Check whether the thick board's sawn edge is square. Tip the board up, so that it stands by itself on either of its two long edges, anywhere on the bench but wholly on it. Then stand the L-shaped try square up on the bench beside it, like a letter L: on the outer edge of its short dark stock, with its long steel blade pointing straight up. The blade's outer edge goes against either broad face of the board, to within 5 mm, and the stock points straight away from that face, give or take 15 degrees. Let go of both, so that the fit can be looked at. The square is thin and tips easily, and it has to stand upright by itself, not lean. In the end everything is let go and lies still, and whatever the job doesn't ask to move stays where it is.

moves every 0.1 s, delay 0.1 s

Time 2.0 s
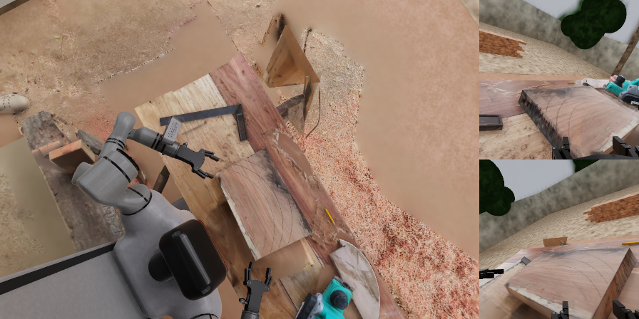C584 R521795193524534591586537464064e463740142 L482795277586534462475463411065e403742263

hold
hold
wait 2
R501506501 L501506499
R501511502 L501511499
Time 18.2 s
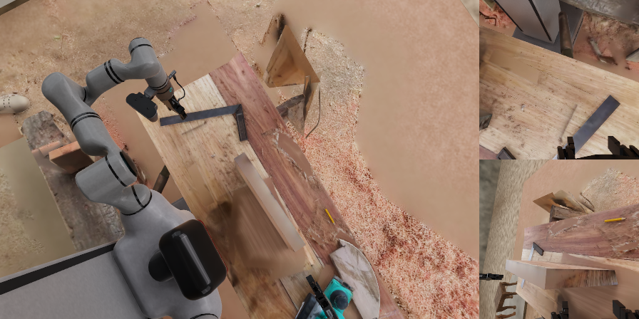C584 R557760189466561572541578453065e533710124 L451778322506599485427515567052e399705314

L485528505510538501500
L486531504509536500500
L489541503507526500500
L491549502504516501500
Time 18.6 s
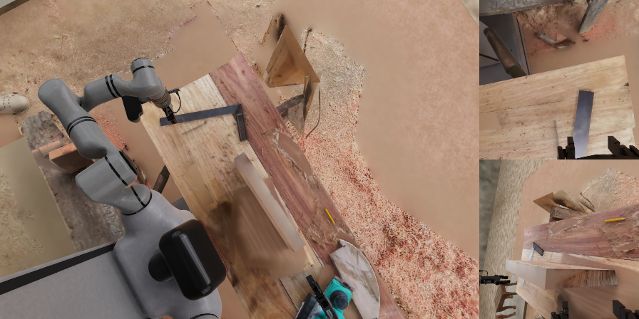C584 R557760189466561572541578453065e533710124 L444790325501600498473503596052e395708309

L497537500502507501500
L501522500e503516492
L502509500
L502503499
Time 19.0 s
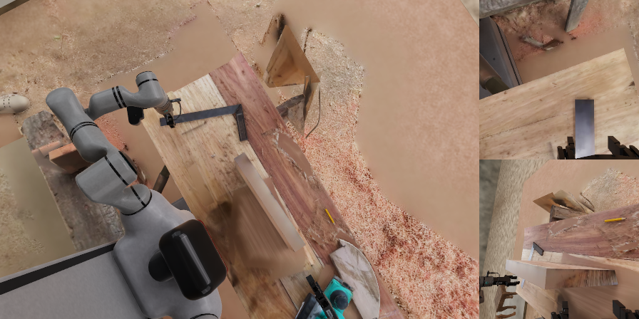C584 R557760189466561572541578453065e533710124 L442803325499600500483499599052e395715306

hold
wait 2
L501502501
L501503501
L500504500
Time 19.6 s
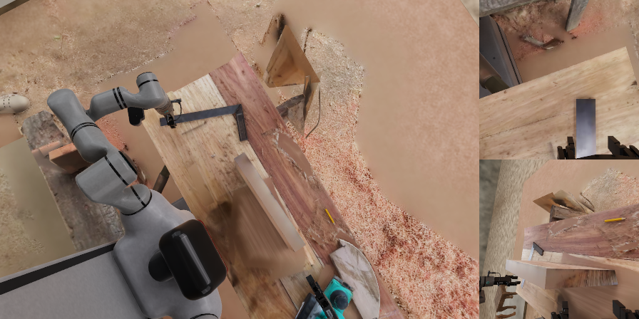C584 R557760189466561572541578453065e533710124 L443804325499600500483499599052e395716305

L500504500
L500505500
L500504500
L500504500
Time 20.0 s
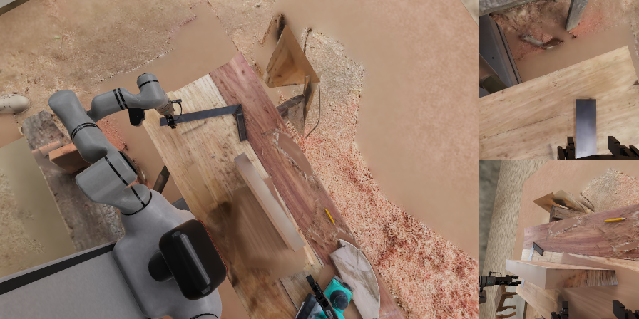C584 R557760189466561572541578453065e533710124 L443806325499600500483499599052e395716305

L500504501
L500505500
L500505500
L500504500500500499500
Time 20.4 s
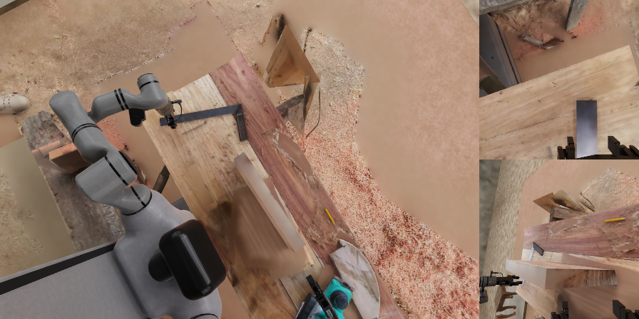C584 R557760189466561572541578453065e533710124 L442807325499600500483499599052e395717304

L500504500
L499504500
L500505500
L500505500
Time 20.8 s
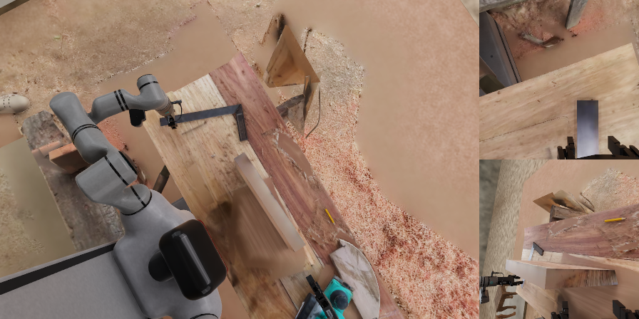C584 R557760189466561572541578453065e533710124 L442809325500600501483499599052e395718304

L500504500
L500504500
L500504500
L500504500
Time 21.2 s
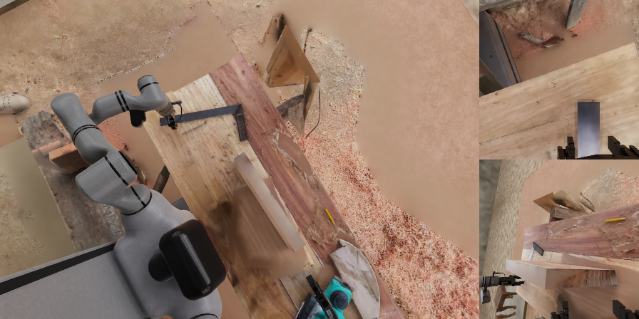C584 R557760189466561572541578453065e533710124 L442811325500600501483500599052e395719303

L500504500
L501504500
L501504500
L501504500
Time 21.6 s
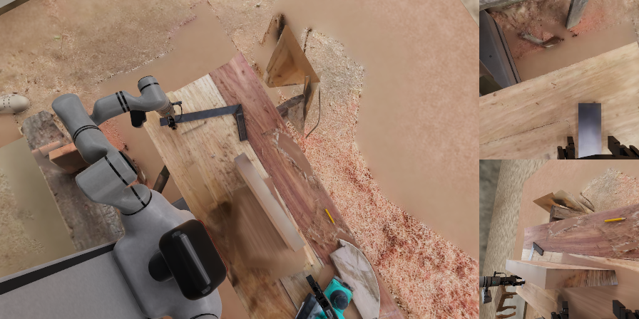C584 R557760189466561572541578453065e533710124 L442812325500600500483500599052e396719303

L500504500
L501504500
L501504500
L501504500
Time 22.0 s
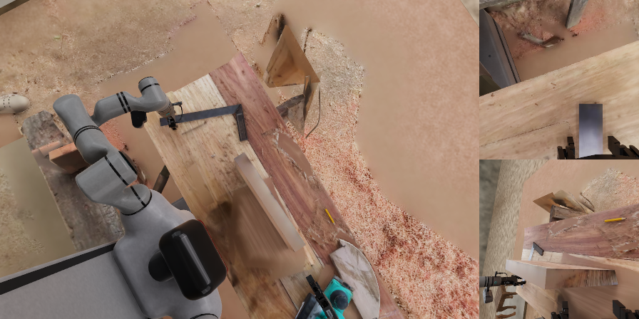C584 R557760189466561572541578453065e533710124 L442814325500600500483500599052e396720302

L500504500
L500500500
hold
L500499500
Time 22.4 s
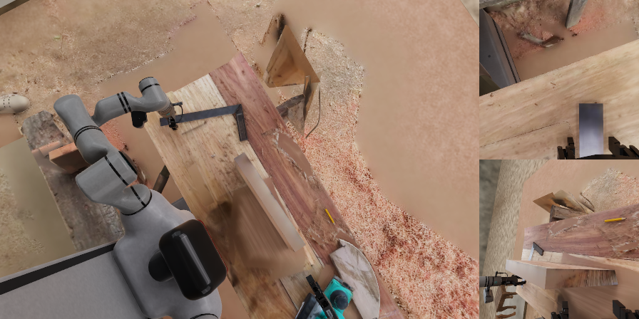C584 R557760189466561572541578453065e533710124 L442814325500600500483500599052e396720302

hold
L500500500500500500460
L500500500500500500460
L500500500500500500461
L500500500500500500469
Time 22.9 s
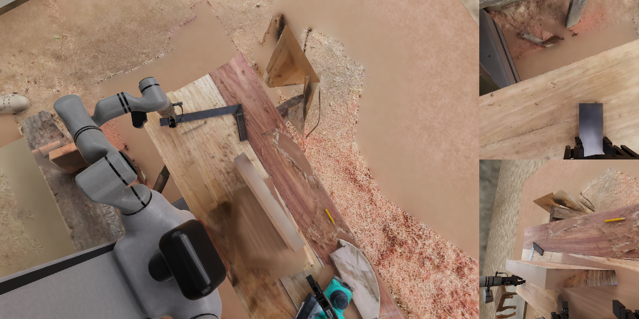C584 R557760189466561572541578453065e533710124 L442814325500600500483500599032e396720302

L500500500500500500469
L500500500500500500469
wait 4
L502496497500497502490
L504492493499494504490
L508484489498490506490
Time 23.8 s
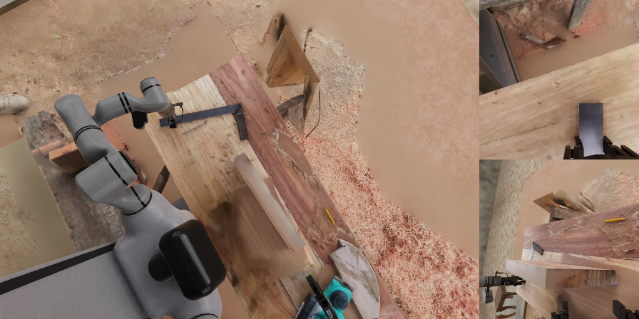C584 R557760189466561572541578453065e533710124 L442813324498600500480500598032e397721303

L511479485498486508490
L515476484497486509490
L518476485496486509490
L519477486496486508490
